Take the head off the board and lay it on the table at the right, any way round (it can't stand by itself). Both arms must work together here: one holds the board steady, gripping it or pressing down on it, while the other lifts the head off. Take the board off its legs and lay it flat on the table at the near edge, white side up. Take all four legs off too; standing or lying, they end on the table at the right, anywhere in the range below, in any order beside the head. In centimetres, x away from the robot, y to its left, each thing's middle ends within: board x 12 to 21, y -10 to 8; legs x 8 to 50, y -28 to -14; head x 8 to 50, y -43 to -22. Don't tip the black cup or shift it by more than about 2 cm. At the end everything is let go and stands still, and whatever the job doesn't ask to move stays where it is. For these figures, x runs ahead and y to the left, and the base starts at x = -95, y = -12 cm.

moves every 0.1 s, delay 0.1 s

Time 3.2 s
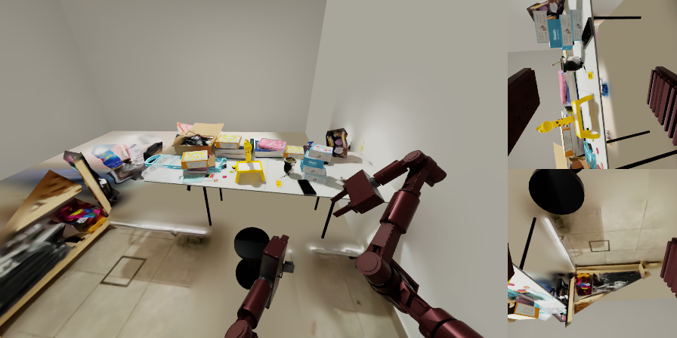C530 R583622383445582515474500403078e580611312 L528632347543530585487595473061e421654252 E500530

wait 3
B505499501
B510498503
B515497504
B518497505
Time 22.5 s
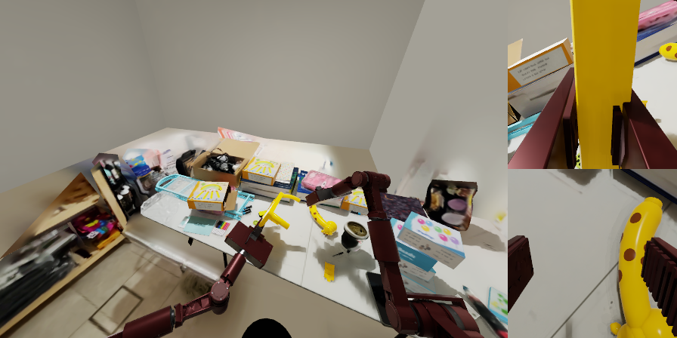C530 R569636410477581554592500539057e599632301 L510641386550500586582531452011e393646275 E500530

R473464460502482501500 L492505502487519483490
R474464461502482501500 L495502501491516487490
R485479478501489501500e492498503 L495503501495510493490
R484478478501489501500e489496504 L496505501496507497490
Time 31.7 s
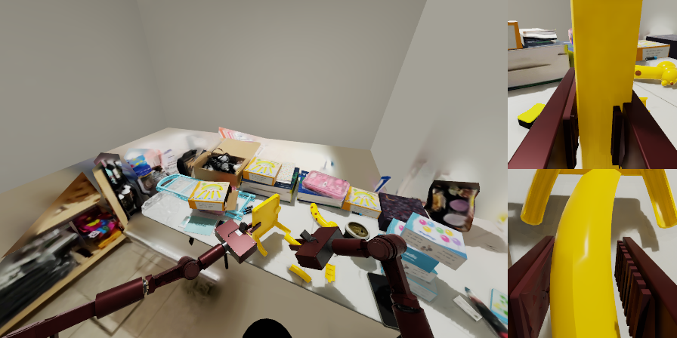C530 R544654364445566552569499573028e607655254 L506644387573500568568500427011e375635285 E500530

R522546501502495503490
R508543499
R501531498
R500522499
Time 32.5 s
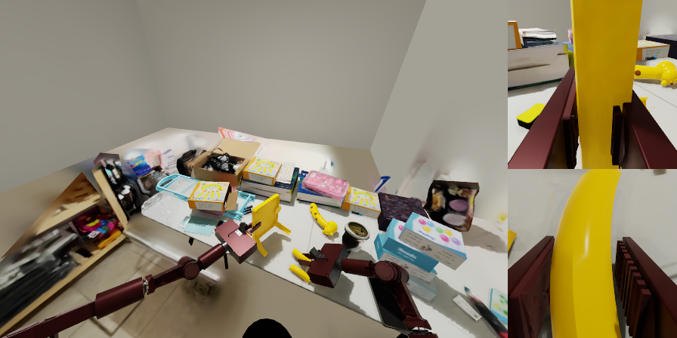C530 R551674365442563551566499575028e614656241 L506644387573500568568500427011e375635285 E500530

R499500499500499500515
R500500499500499500515
R500500500500499500508
hold
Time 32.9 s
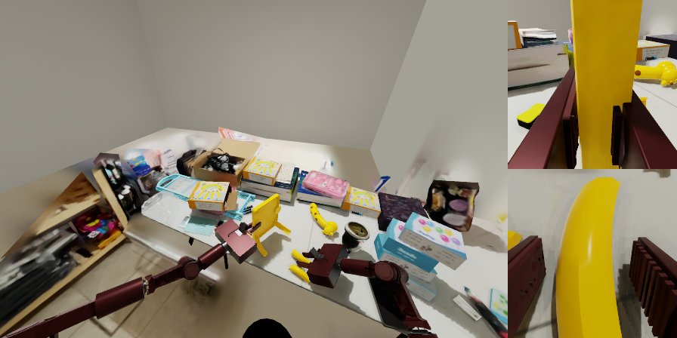C530 R551674364441563551565500576043e614656241 L506644387573500568568500427011e375635285 E500530

hold
hold
R500487500
R500474500
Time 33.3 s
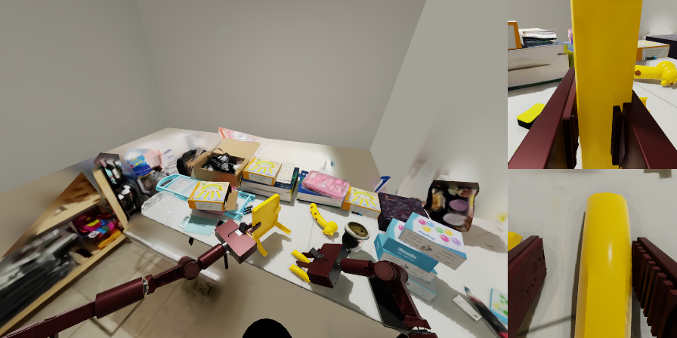C530 R550673364441563550565500576043e614656243 L506644387573500568568500427011e375635285 E500530

R498469518499499499512
R495467536499497499512
R493471551500496498500
R492480557499495498500
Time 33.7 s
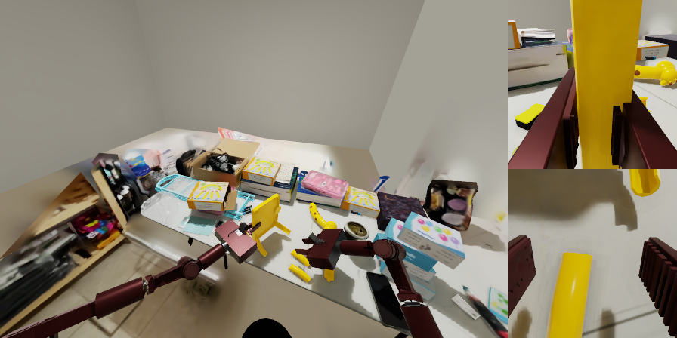C530 R549660377441565547563500578054e612652261 L506644387573500568568500427011e375635285 E500530

R483496553499495498500
R476511543499496498500
R474520529
R478520519
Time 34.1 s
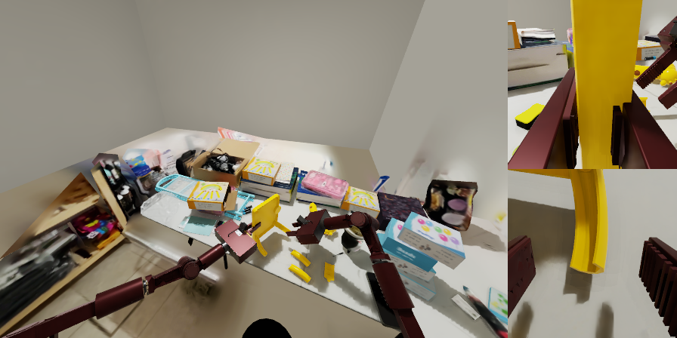C530 R542662394440567543558500581054e606647279 L506644387573500568568500427011e375635284 E500530

R482517512
R487513508
R493507505500500500460
R497503502500500500460
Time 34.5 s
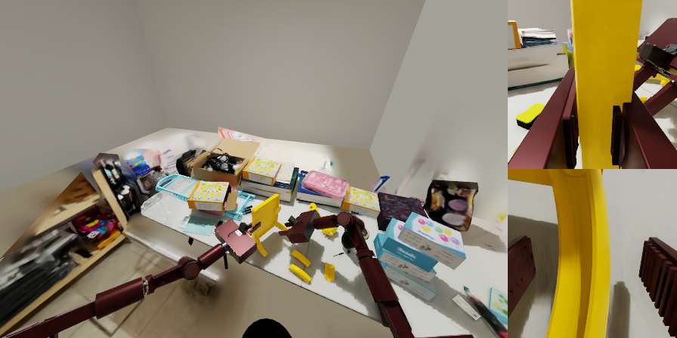C530 R536668399440567542558500582044e601646282 L506644387573500568568500427011e375635285 E500530

R499500500500500501468
R500500500500500500473
R501500500500500500473
R501500501501500500473
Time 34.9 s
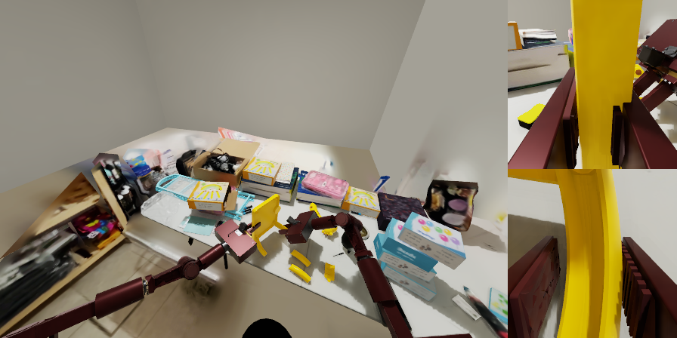C530 R534669399439567542558501582028e601646282 L506644387573500568568501427011e375635285 E500530

hold
hold
hold
R507500492
R515500484
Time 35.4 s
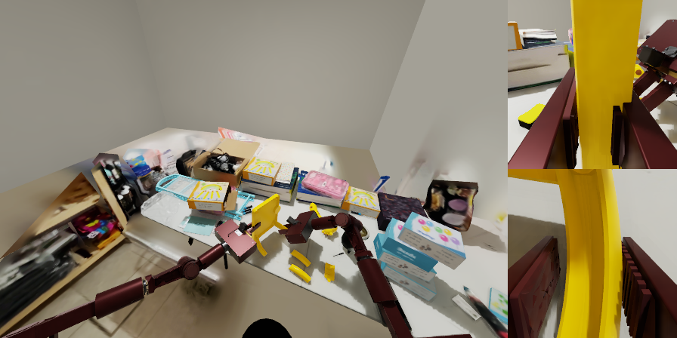C530 R535669398439567543558500582028e602646280 L506644386573500568568500427011e375635285 E500530

R520498479
R521494477
R527490483498508498490
R532486491496516496490 L497500503503499502488
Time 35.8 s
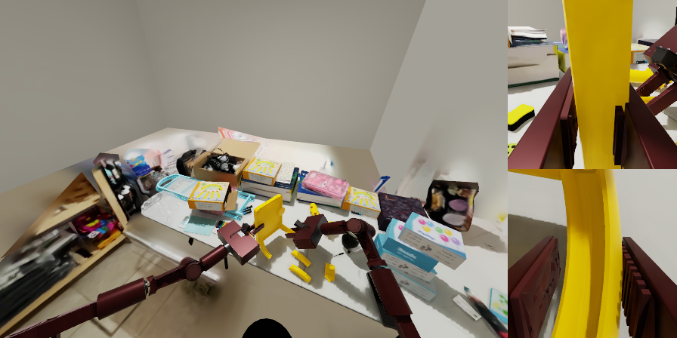C530 R545666390442568545562501578028e606649275 L507644386573500568568500427011e375635285 E500530

R528489505495523495490 L499501501500500500489
R524494516494528494490 L501499499500501500489
R515512513496519496490 L500499500500500500489
R506530506499508498490
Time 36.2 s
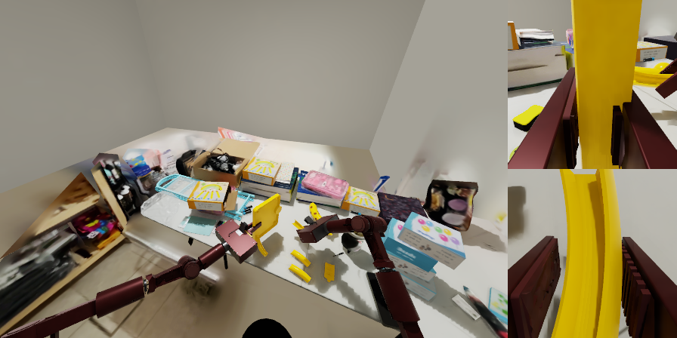C530 R555663394463574556584501555028e606649273 L507643387573500568568500427011e375635285 E500530

R503530501499503499490
R501521500
R500511500
R499503499
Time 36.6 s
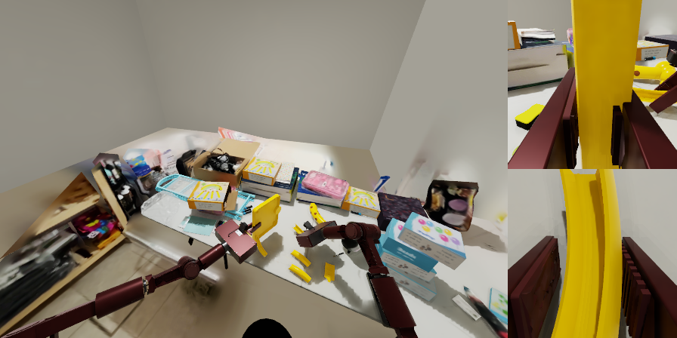C530 R557674395468576556586500550028e605651271 L506644386573500568568500427011e375635285 E500530

hold
hold
R500500500500500500515
R500500500500500500515
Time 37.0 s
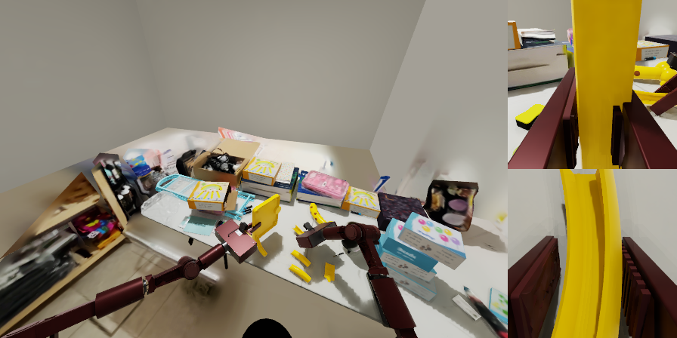C530 R557674395468576556586500550030e605651270 L506644387573500568568500427011e375635285 E500530

R500500500500500500509
hold
hold
hold
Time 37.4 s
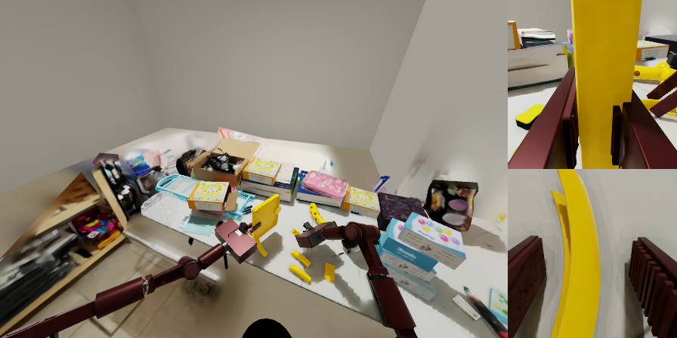C530 R557674395468576557586499550043e605651271 L506644387573500568568500427011e375635285 E500530

R500487500
R500475500
R487472488503500502512
R474473474505500503512
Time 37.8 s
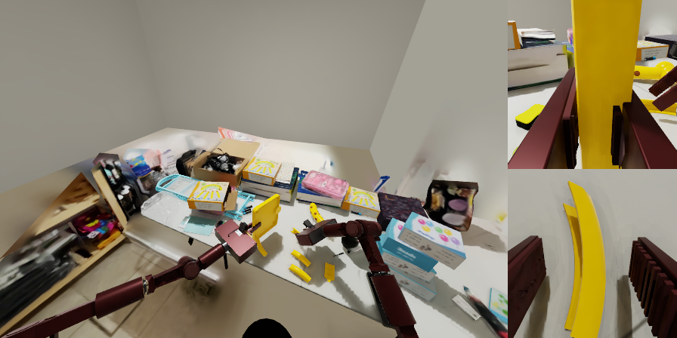C530 R556668394467575557586499551047e604651270 L506644387573500568568500427011e375635285 E500530

R463487462507500504500
R458495458508500505500
R457500455508499505500
R458499457508499505500
